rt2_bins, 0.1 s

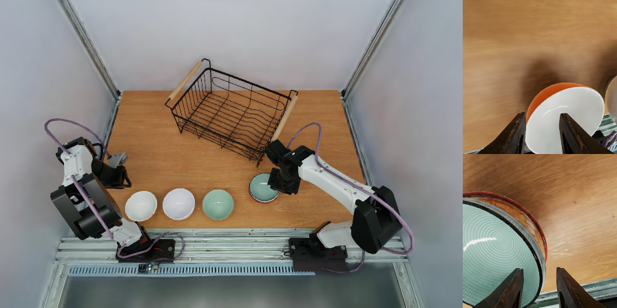R 191 -174 100, 5 3 -100, -34 -94 -5, 27. L 206 387 108, 1 -31 -95, -1 -95 31, 28. Camera -162 6 962, 50 -1 -86, -1 -100 0

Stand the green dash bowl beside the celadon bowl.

0 128 128 128 128 128 128 255 128 128 128 128 128 128 178
